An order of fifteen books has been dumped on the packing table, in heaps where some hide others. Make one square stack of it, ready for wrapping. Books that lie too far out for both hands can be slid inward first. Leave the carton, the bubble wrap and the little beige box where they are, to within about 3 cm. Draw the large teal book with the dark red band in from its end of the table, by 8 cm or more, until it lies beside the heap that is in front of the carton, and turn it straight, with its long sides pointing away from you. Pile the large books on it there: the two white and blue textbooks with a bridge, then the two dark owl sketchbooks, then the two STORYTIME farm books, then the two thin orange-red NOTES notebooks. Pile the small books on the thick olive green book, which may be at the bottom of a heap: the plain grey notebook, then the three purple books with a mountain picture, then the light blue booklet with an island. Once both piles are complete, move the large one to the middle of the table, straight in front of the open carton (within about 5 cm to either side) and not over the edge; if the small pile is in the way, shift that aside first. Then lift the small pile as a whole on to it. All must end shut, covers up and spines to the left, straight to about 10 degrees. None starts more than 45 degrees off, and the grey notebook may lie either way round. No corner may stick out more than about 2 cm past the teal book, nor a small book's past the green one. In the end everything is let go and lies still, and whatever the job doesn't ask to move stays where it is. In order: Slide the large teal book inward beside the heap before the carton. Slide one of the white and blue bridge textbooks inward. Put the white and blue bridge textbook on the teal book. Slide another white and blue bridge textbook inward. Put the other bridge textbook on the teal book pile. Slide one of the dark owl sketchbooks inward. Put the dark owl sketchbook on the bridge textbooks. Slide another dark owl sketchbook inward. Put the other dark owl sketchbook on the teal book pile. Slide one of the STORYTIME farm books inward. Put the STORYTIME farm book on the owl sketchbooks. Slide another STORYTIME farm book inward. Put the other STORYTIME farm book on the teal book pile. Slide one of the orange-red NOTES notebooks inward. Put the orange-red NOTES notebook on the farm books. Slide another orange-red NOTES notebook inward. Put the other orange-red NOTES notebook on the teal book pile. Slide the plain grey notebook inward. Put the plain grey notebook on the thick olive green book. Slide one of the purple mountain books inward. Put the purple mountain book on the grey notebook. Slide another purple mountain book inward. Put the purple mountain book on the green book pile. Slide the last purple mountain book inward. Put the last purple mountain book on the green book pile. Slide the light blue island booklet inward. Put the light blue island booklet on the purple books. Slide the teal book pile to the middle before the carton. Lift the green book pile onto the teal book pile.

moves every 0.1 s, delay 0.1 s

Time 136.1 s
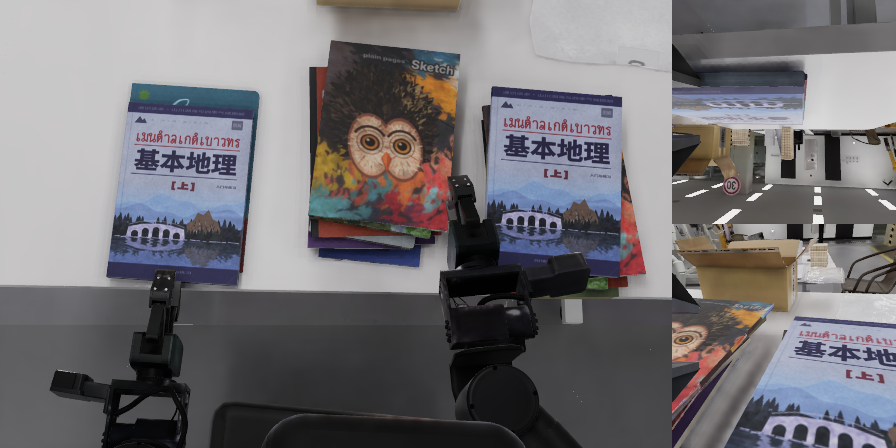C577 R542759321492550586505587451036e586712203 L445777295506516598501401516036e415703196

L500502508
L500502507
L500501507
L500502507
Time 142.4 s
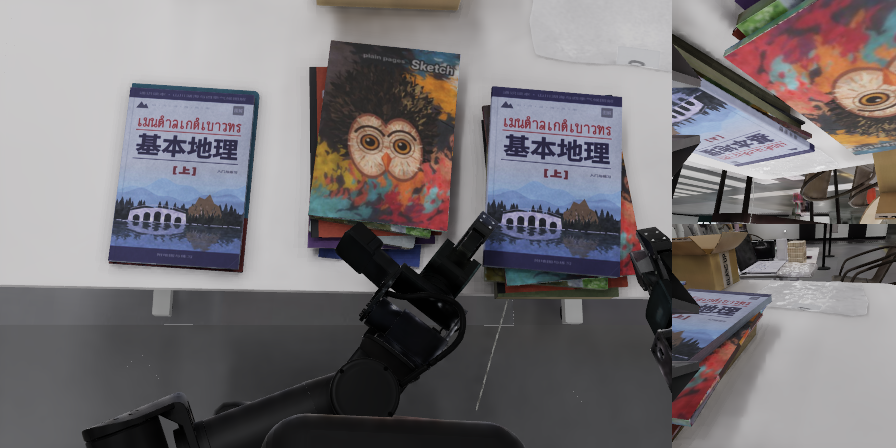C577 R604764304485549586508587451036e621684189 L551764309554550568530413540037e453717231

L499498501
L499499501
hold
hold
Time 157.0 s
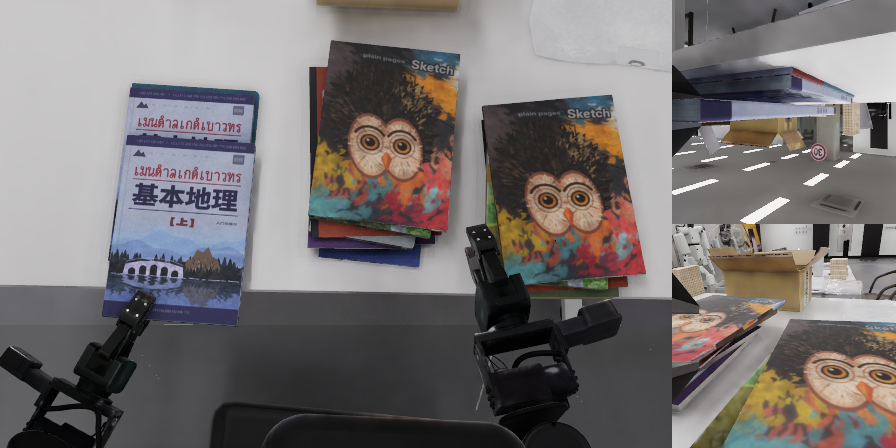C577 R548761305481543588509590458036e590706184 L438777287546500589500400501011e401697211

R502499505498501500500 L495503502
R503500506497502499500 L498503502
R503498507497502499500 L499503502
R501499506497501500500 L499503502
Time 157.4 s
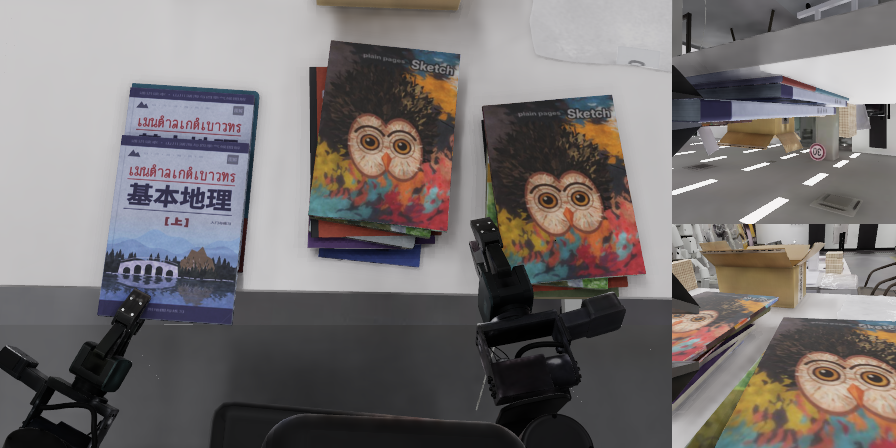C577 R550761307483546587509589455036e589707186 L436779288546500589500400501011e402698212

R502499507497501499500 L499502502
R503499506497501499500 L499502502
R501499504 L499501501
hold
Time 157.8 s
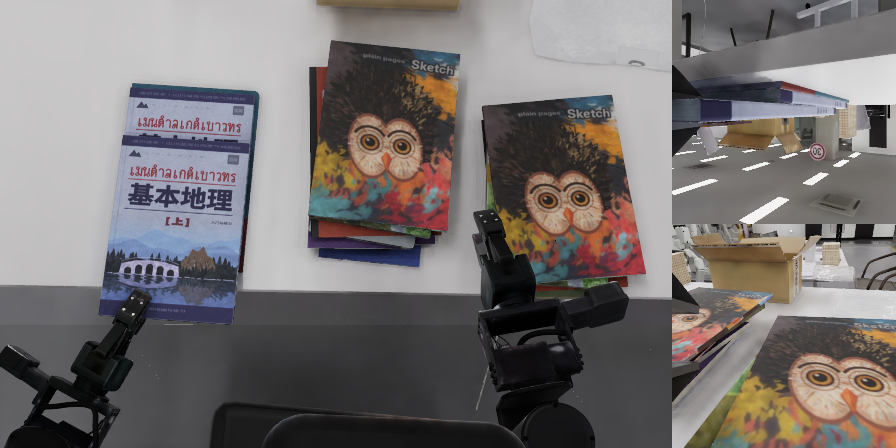C577 R551760310485549586509587452036e589707187 L436780288546500589500400500011e403699212

R499502499
R499502499
R500502499
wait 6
L499500493500500500526
L499500486500500500526
L503500477497496501520
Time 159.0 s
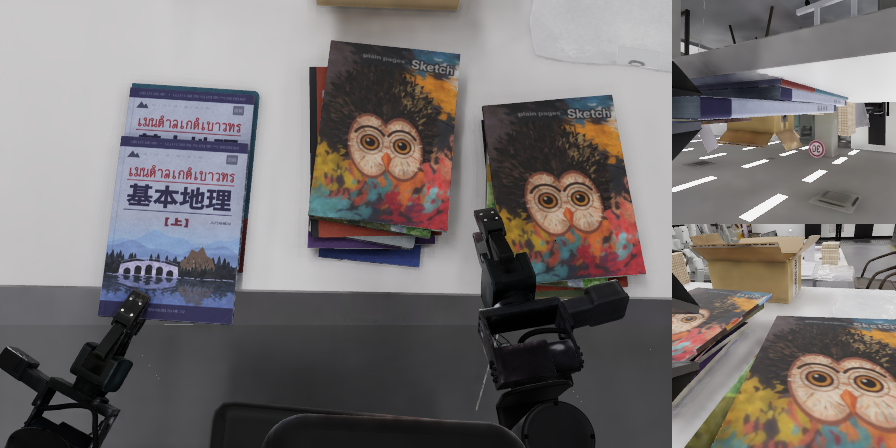C577 R551760310485550585509587451036e589707188 L436779287546499589499400499023e403699211

L506499471495491502505
L509499466494489501500
L508499466493489500500
L511497480492487500500
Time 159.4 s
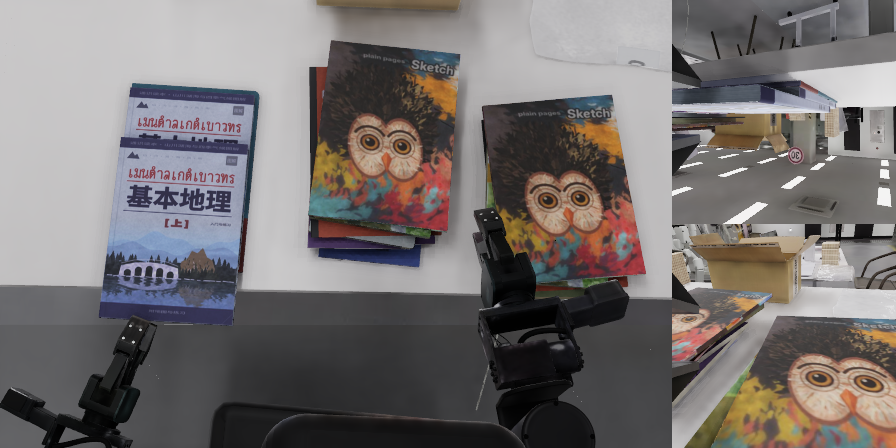C577 R551760310485550585509587451036e589707188 L438778277534504594501400503036e403696203

L512496493492484501500
L514493499493483501500e517502474
L514494499492483501500
L508497507495490500500
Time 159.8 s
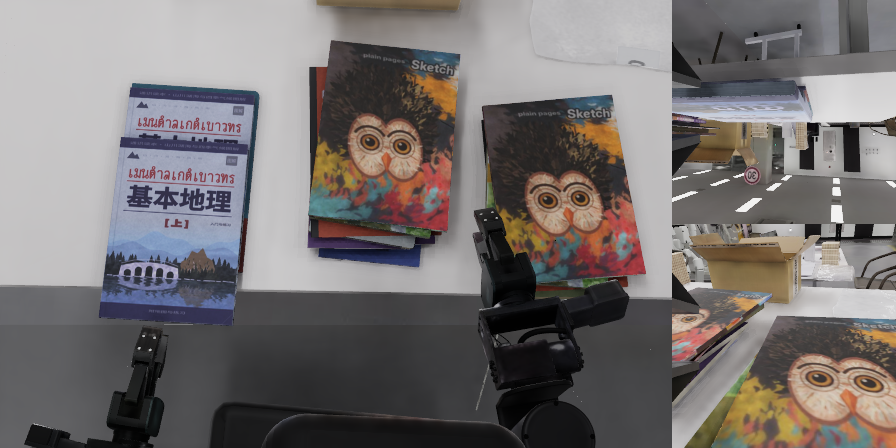C577 R551760310485550585509587451036e589707188 L442776275515512598502401512036e405695194

L504500516498497499500
L499501528
L500500534
L500500533
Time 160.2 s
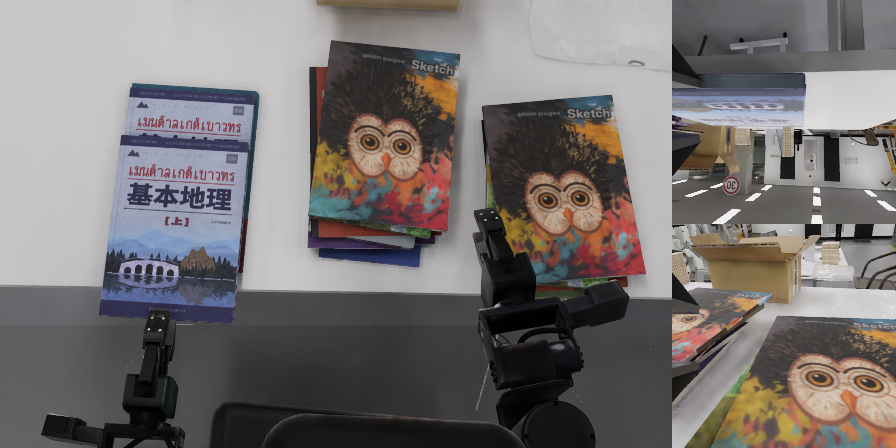C577 R551760310485550585509587451036e589707188 L444775282506517598500401517036e409698194

L499500521
L499501517
L500502516
L500501517
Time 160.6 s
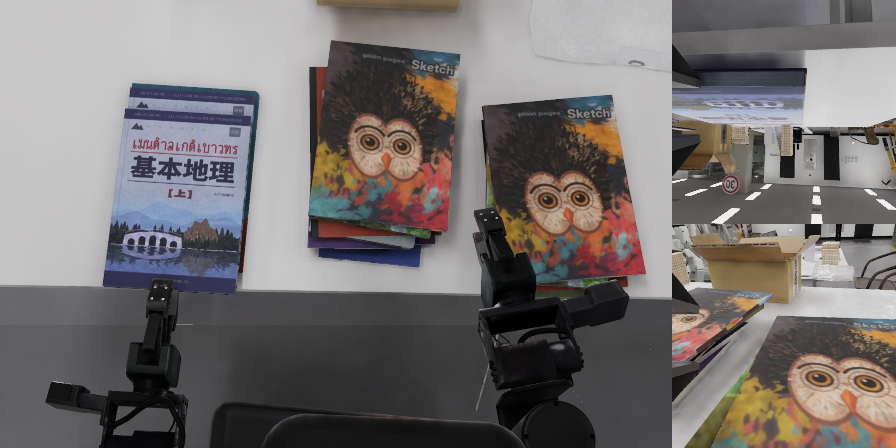C577 R551760310485550585509587451036e589707188 L445775292506516598500401516036e410700198

L500502513
L500502510e504503501
L500503508e504503500
L498503506
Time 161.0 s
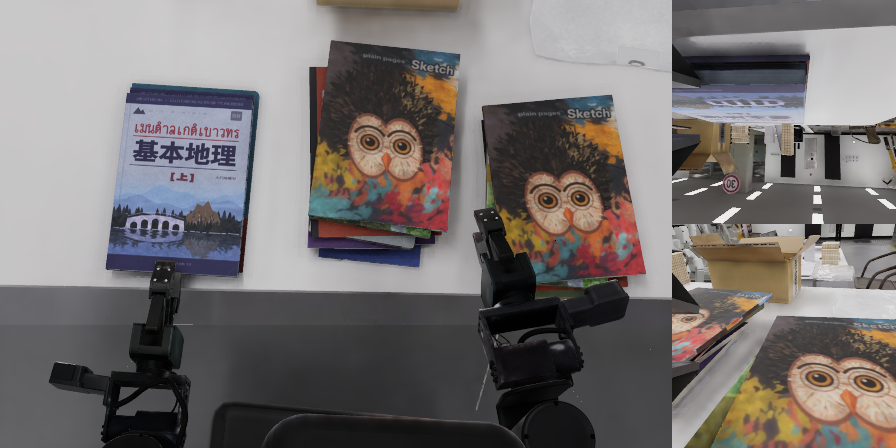C577 R551760310485550585509587451036e589707188 L445774297506516599500401516036e411702200

L498502506
L499502507
L499502507
L499502504
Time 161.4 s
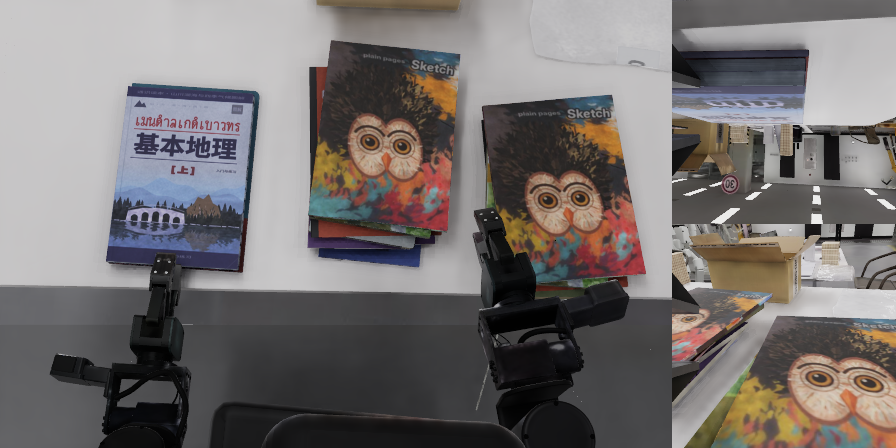C577 R551760310485550585509587451036e589707188 L445774300506516599500401516036e411703201

L499502501
L499502499
L499502499
L499502499
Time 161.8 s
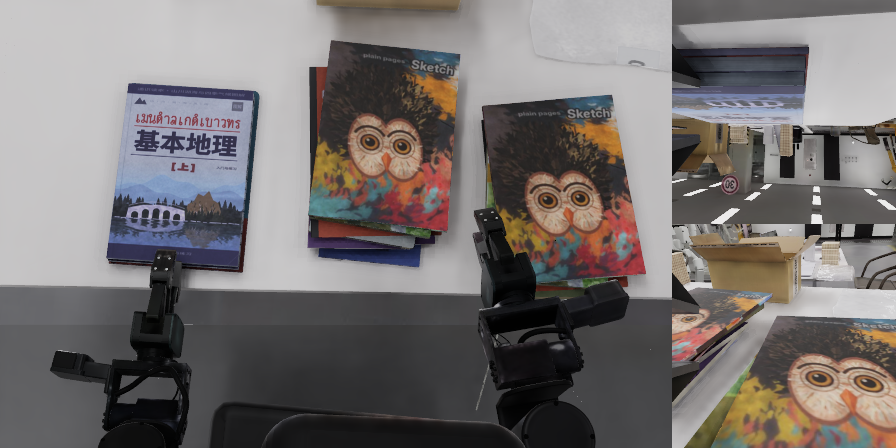C577 R551760310485550585509587451036e589708188 L445775301506516598500401517036e411703202

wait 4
R498501503500501500495 L500499488500500500496
R496503506500501500495 L500497476500500500495
R495501507 L512492488497503501500
R496500507 L523486506494505501500
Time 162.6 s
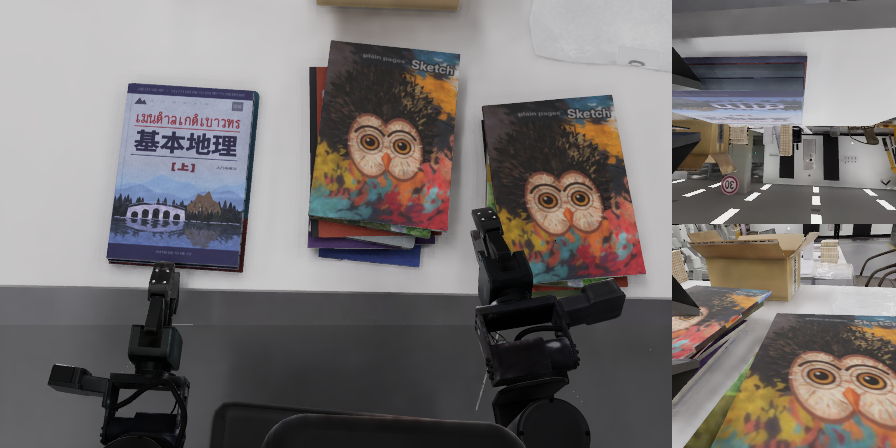C577 R550761311486550585509587451033e588708189 L446774296506518598501402518032e410701200

R496500506 L529481516495506500500
R496500506 L531486518495506500500
R496501506 L532492519495506500500
R495501506 L533493520495506500500
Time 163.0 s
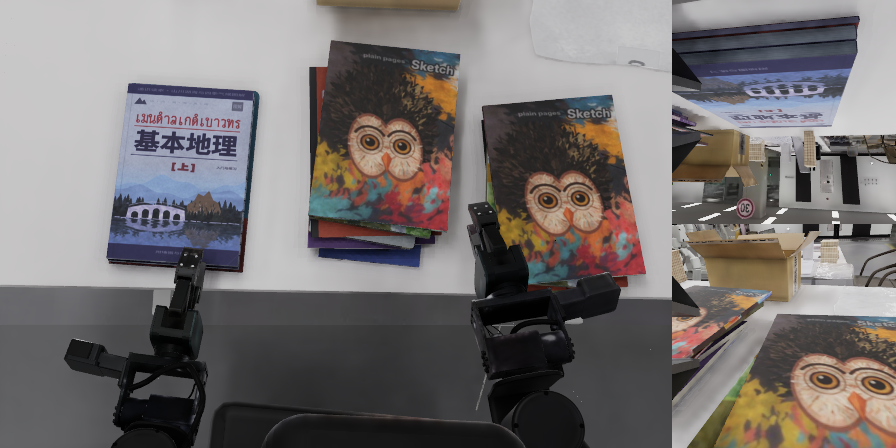C577 R549762313486550585509587451032e587709190 L457770301513528595505404527031e409701202

R496499504 L521494514498504500500e506506506
R497499504501501500500 L521496515498504500500e508507507
R497500505 L525502517495504501500
R495500506 L531499522495505501500
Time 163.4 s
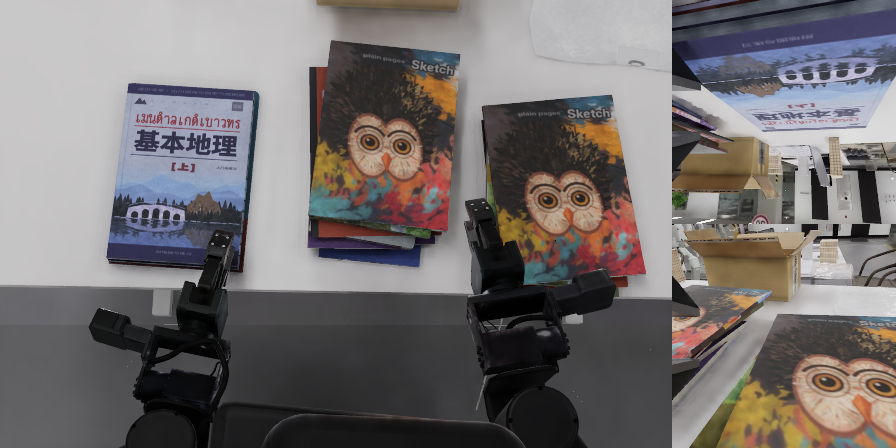C577 R548763314486550585509587451032e585710192 L466769307519534592508406533031e411704207

R497499505 L522498515497504500500
R497499505 L520501516498504500500
R497500506 L525507519495505501500
R496500507e501502509 L530506525495506500500
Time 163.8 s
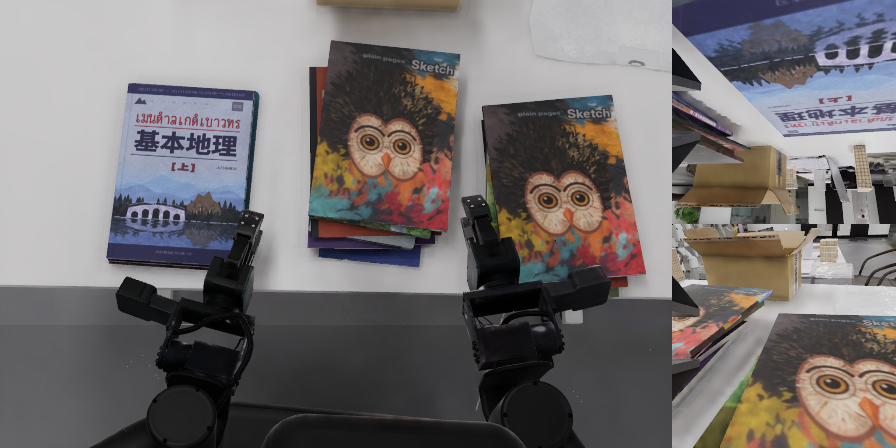C577 R548764316487550585508587451032e584711193 L476771313524541588512409539031e414707213

R497499505e503501508 L519502517498504500500
R497499504 L512506515498503500500
R498499504500501500500 L512514514496504501500
R498499505 L511512516497503501500
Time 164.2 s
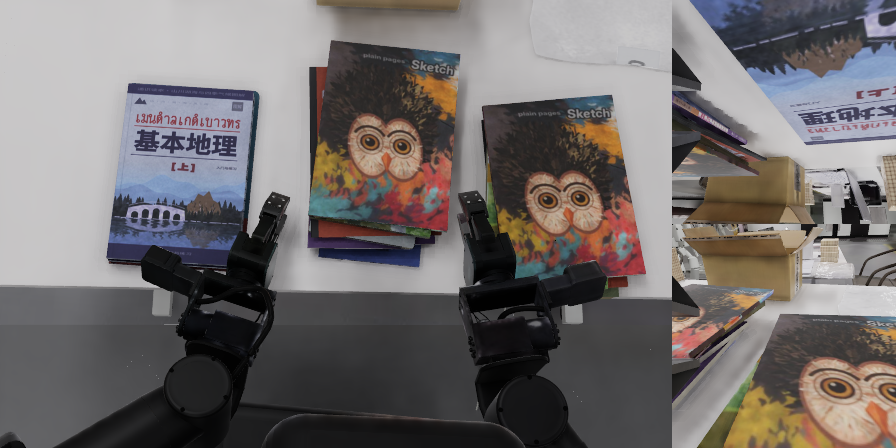C577 R547764317487550585508586451032e585711195 L483774320529546584515411543031e418709220

R497499504 L509509514498503500500
R498499503 L508508511498503500500
R498499503 L506506509
R498499503e504500506 L505503505499501500500
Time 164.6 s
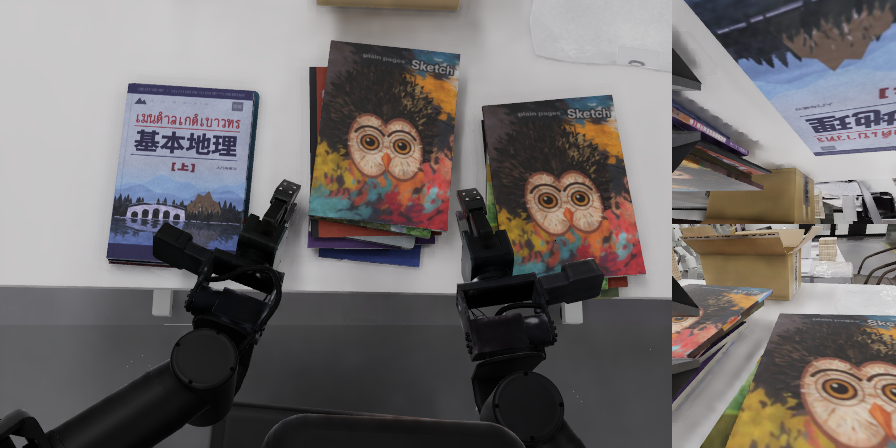C577 R546764318487550585508586450032e584712196 L486778325531549582517413546031e421710225

R498499502e505499506 L504504501
R499498502 L502506500
R500498501 L502507499
R500498501 L502507499
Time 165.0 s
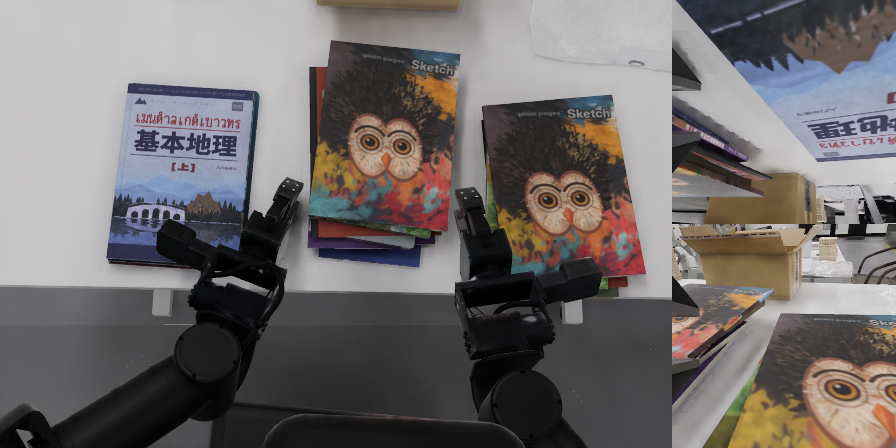C577 R546764318487551585508586450032e585712198 L487780325531550581518413546031e423711227

R500498501 L503507499
R499498501 L503504500
L502502499
L501502498
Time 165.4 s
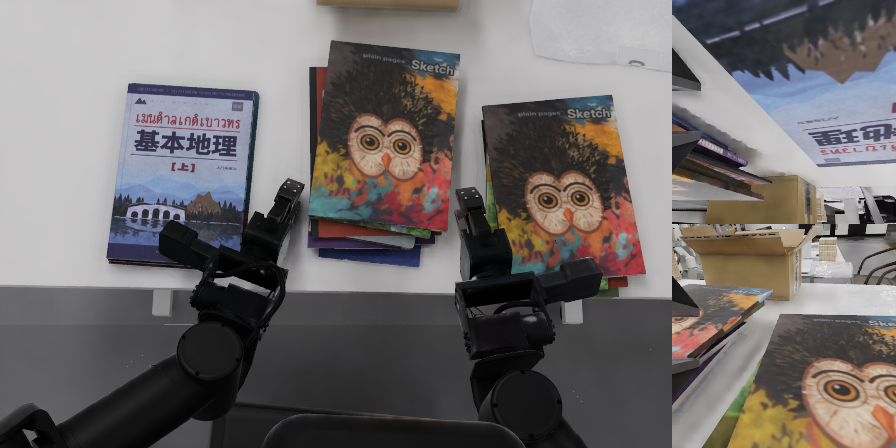C577 R546764319487550585508586450032e585711198 L487782326531549581517413546031e423711227

L501502498
L501502498
L502502498
L501502498
L501502498
L501502499
L501502499
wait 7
L500486499
L500471499
L500470502
L499469503
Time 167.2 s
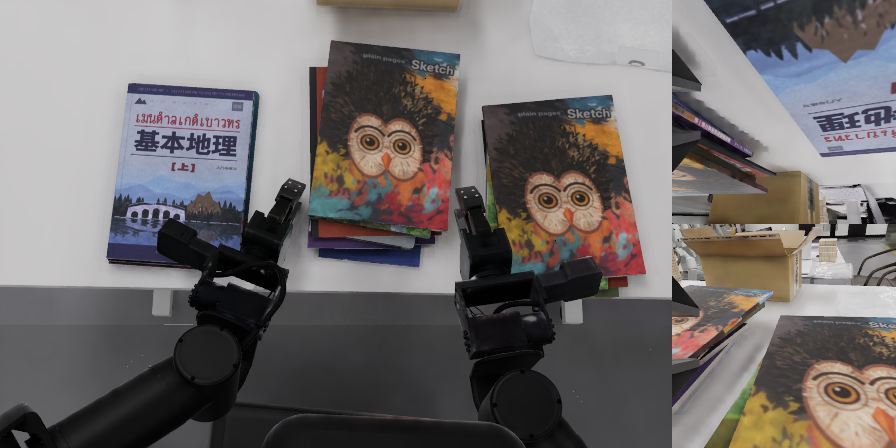C577 R546764319487550586508587451032e585712198 L488777325532551580518414547030e421710226

L498464503
L498469504
L502484505
L505493506
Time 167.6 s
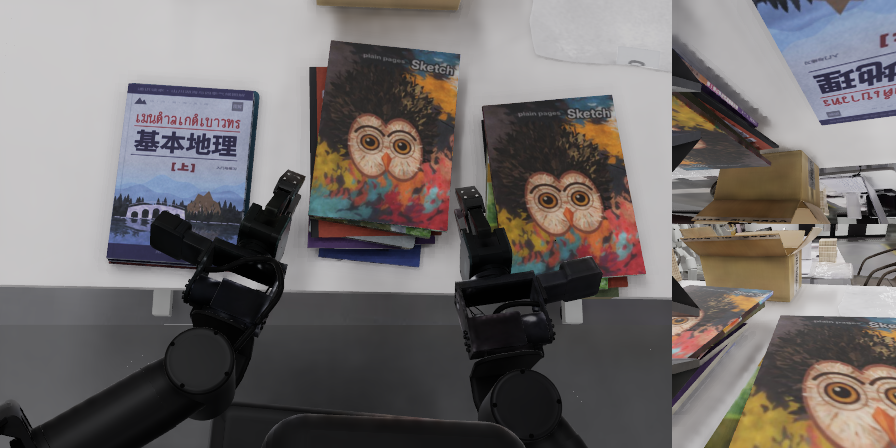C577 R546764319487550586508587451032e585712198 L488767324532551580518414547030e417709226

R501510501 L505502506
R502519502 L501510505
R497515501 L504506503
R492504501 L508498503e509505497
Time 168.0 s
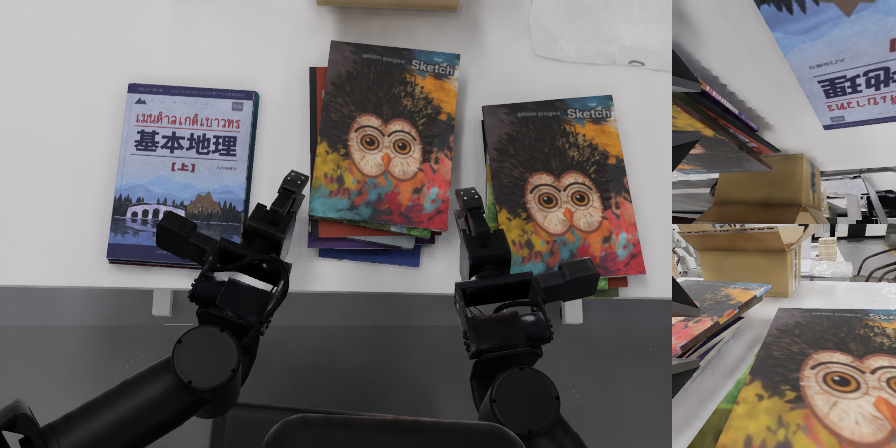C577 R546768319487550586508587451032e584712199 L489770325532551580518414547030e419710226

R490500501 L510494503e509504497
R492502500e500501506 L507496502
R492502496e504499503 L506496498
R493501492 L506496493
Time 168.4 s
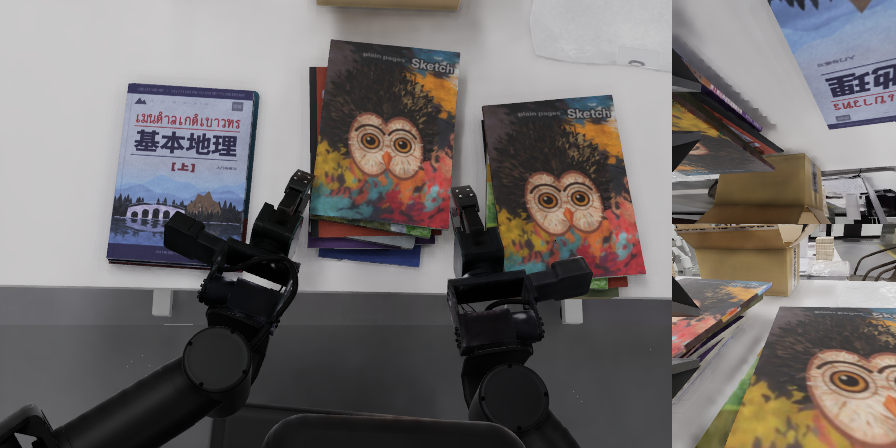C577 R545768320489550586508587451032e583712200 L491770325531550581518414547030e422711225

R495501482500496501500 L508496481501499499500
R497502474500495501500 L510496471501497499500
R499503471499495501500 L512497466500497498500
R498502471499495501500 L511497466500498498500
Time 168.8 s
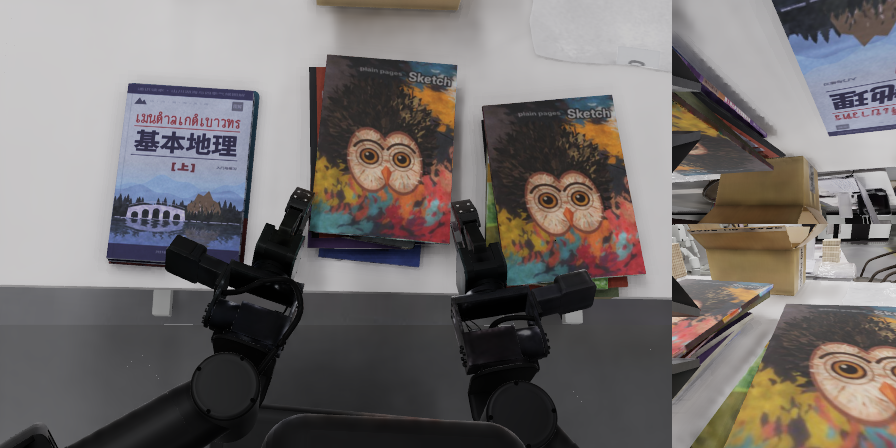C577 R545768315487549586509587452032e587711197 L491769319527550582518413547031e422711221

R498502471499495501500 L511497466500498498500
R499502471499495501500 L511497467500497498500e510501472
R498502475499496501500 L511497472e510500475
R496502478499496501500 L509497478500498498500
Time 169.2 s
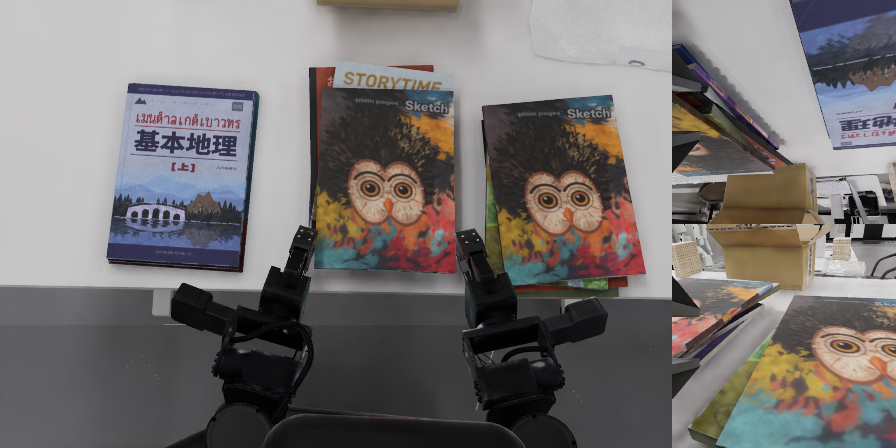C577 R546768304482549585512587452032e593707190 L493770305523550583515414548031e424711211

R494501486499497501500 L506496489
R495501493 L507495496
R501500496 L499494500
R508500497 L492494500
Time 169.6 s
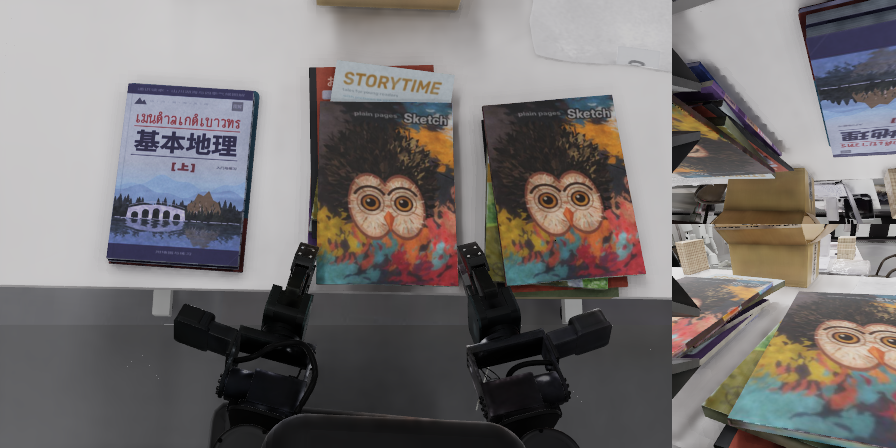C577 R547768300480550584513587452032e595705187 L493770300522551583513414549031e425711207

R506493505500500500500 L492497500509501497500
R504487514500503500500 L494500499516499496500
R499486521501504501500 L495507494516499497500
R499489525501504500500 L497506495517499497500
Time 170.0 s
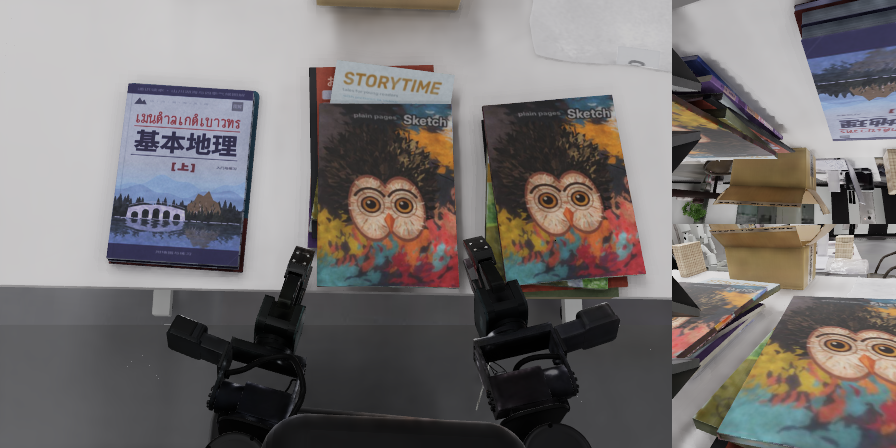C577 R548765303481550584511587451032e596705189 L492769299526536589509407535031e425710204

R499493527500503500500 L496506497517499497500
R499495527500503500500 L497507497516499496500
R499496527500504500500e482511513 L496506497516499497500
R499497527500504500500e480510514 L496505498517499497500
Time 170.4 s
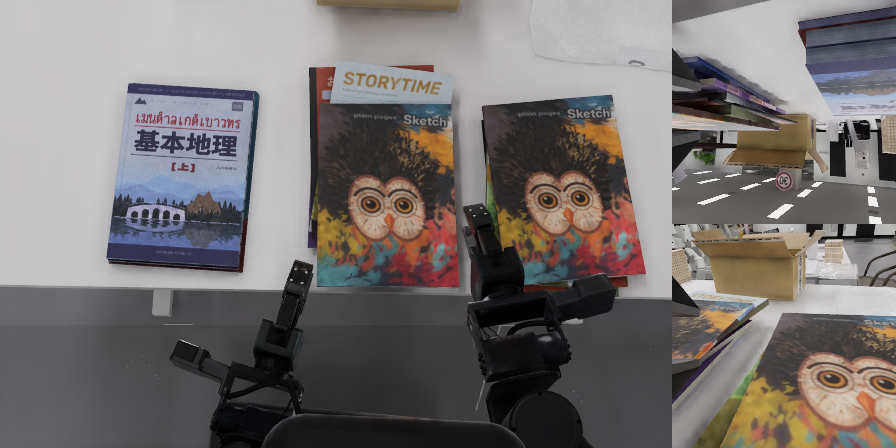C577 R548762314485550585509587451032e591708194 L492772296528512595502401512031e431712202

R500499516 L512503503510499498500
R501499506 L527501507
R501502500 L535495508
L524496505
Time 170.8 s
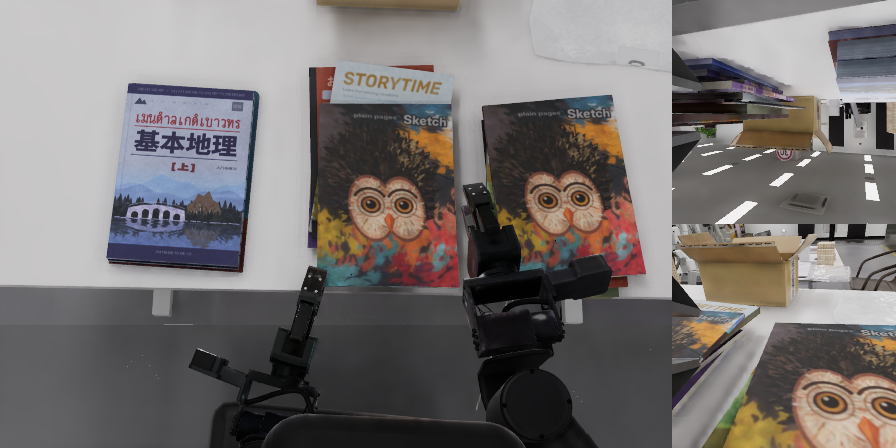C577 R548761319487550586508587451032e587711198 L498774295527501596499400501031e440715204

L519496505
L518497505
L518496505
L514496505e507502511
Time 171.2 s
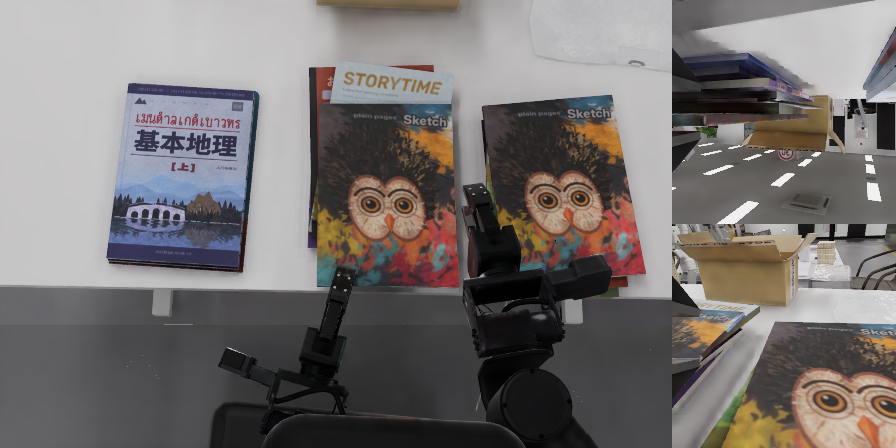C577 R548762319487550586508587451032e587711198 L507774296527501596499400501031e447716206

L510496505e504502512
L510494505
L507496504
L508496503
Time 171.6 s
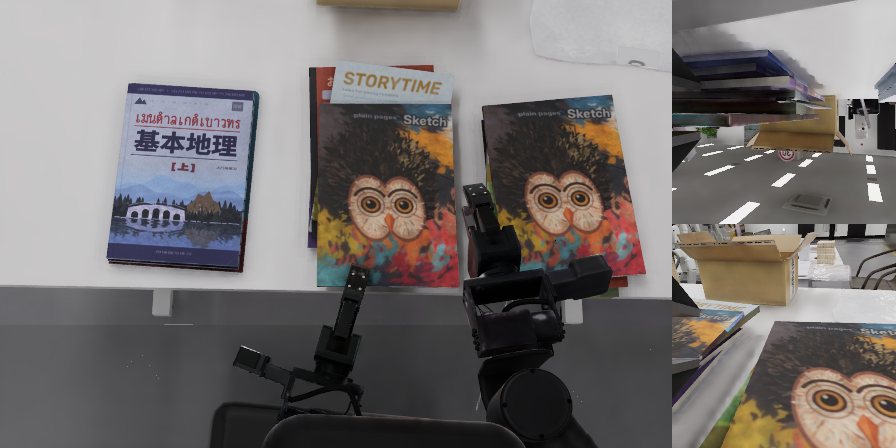C577 R548762319487550586508587451032e587711198 L511774296527501596499400501031e449716209

L507496504
L507496504e503501510
L504496504e500501510
L503494504
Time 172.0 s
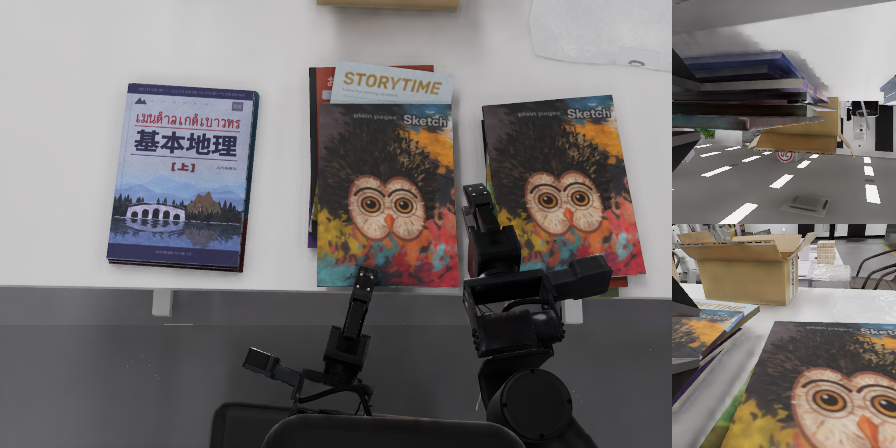C577 R548762319487550586508587451032e587711198 L514774296527501596499400502031e452717210

L499496503
L498497503
L499496503
L499496503
L499497502
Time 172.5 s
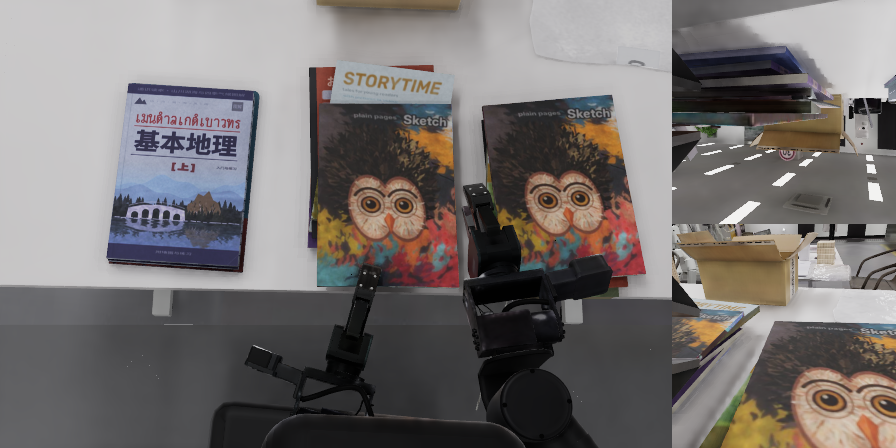C577 R548762319487550586508587451032e587711198 L515774297527501596499400501031e452717211

L499498502
L499499501
hold
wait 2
L500500500500500500469
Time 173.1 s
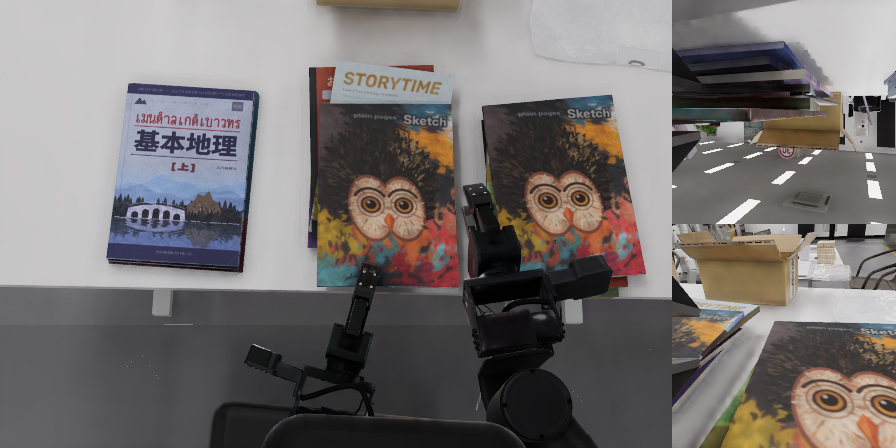C577 R548762319487550586508587451032e587711198 L515773297527500596499400500031e452717212

L500500500500500500469
L500500500500500500481
L500501500500500500493
L500501500500500500493
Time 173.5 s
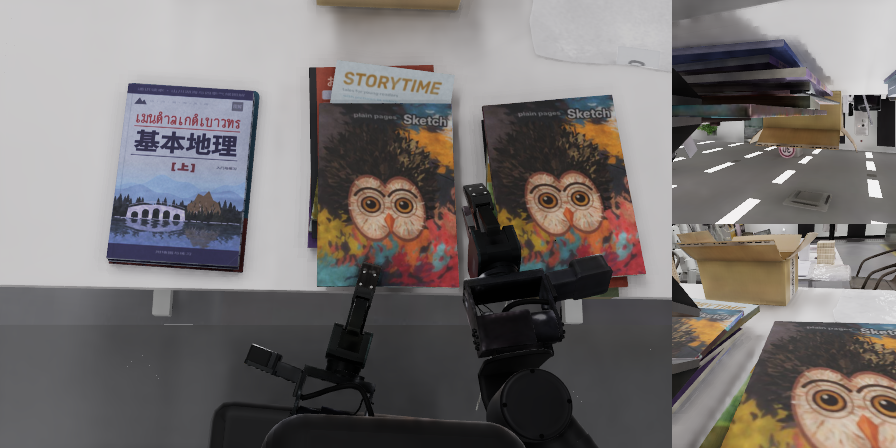C577 R548762319487550586508587451032e587711198 L515773297527499596499400500007e452717212

L500501500500500500493
L500500500
L500499500
L494478494
L488458488
L480462485501502499493
L474476487e458491490
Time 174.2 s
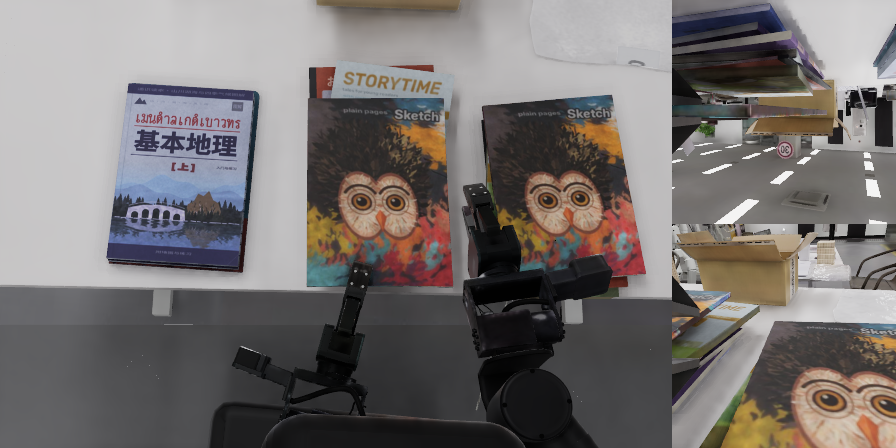C577 R548762319487550586508587451032e587711198 L511765296526500597500400500007e444716208

L471483490
L471488491501502500493
L468495493
L464498495
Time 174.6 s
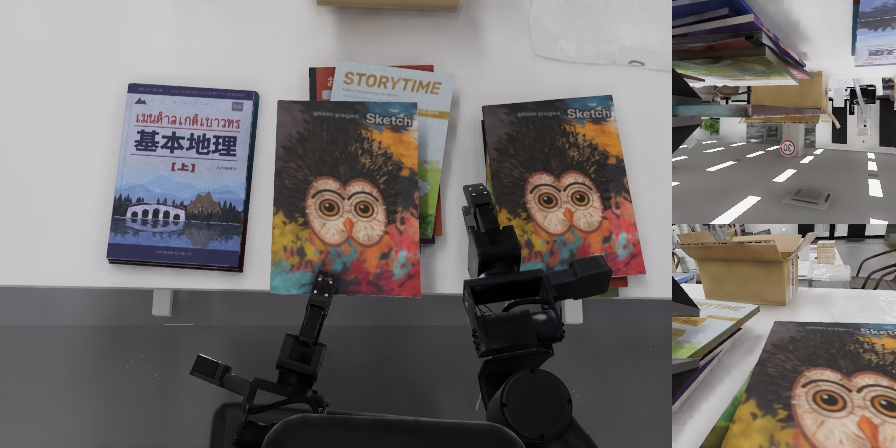C577 R548762319487550586508587451032e587711198 L498758292528500596499400500007e428712205

L465499496
L465503497501501500493
L465504498
L465506499501501501493
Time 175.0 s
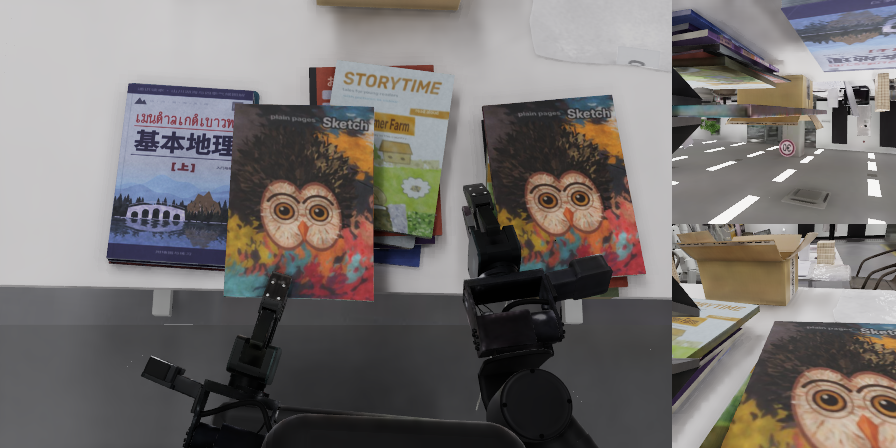C577 R548762319487550586508587451032e587711198 L485759291529500596499400500007e418707204

L466507498e483488494
L465508499500501500493e485488494
L464511498
L465511499501501501493
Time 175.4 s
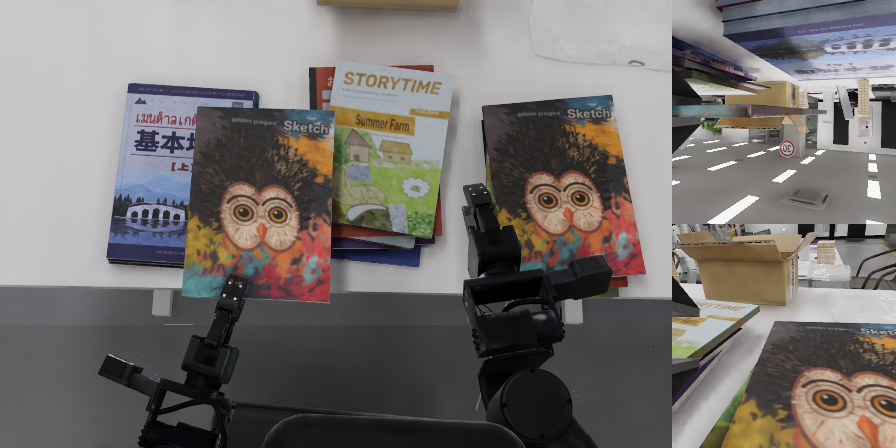C577 R548762319487550586508587451032e587711198 L471762291530500595498400501007e410703203

L467511500
L466512500
L466513500501501501493
L468513501
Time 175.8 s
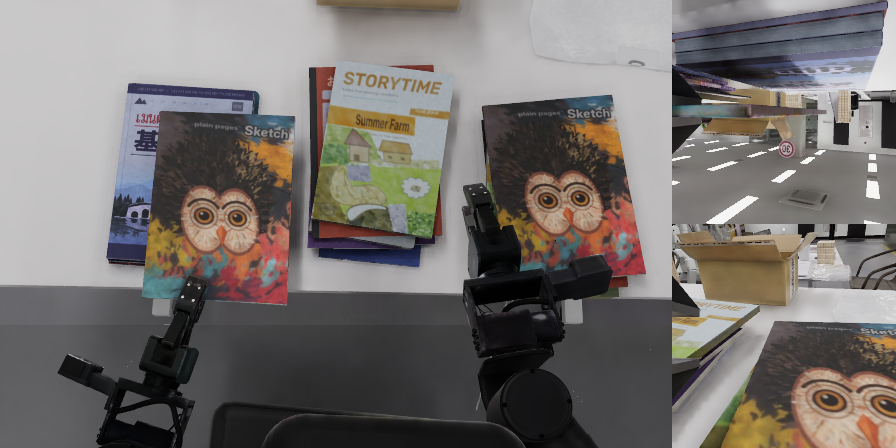C577 R548762319487550586508587451032e587711198 L455769291531500595499400501007e405699205

L481506502
L485505502501501500493
L484506502
L481507503
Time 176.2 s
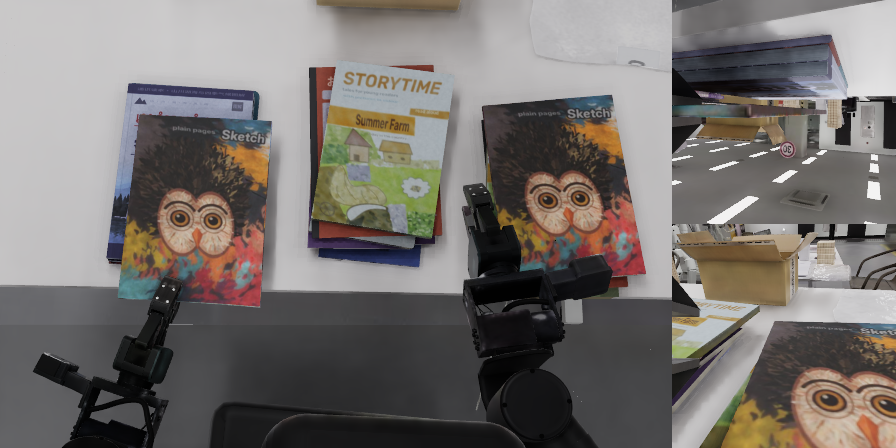C577 R548762319487550586508587451032e587711198 L447773292532500595499400501007e404699207

L486504502
L489503501
L491503502
L492502502501501501493
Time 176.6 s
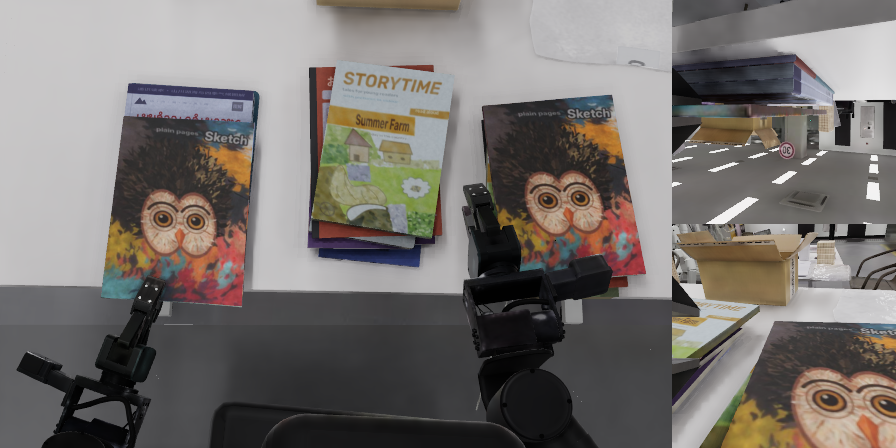C577 R548762319487550586508587451032e587711198 L441776292532500595499400501007e404699209

L494501502
L497502501e504503498
L500504500e507505498
L500506499
